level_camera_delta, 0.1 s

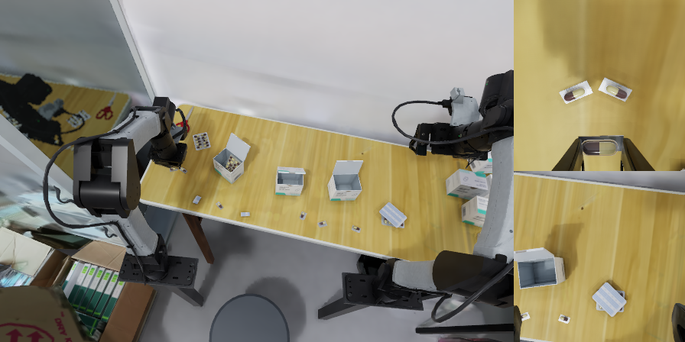R 426 552 396, 2 89 46, 100 2 -8, 98. L -243 800 488, 1 100 6, 99 0 -15, 25. Camera 862, 2 86 51, 100 -2 0

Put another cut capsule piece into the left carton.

R500500500 L558443498512529491498
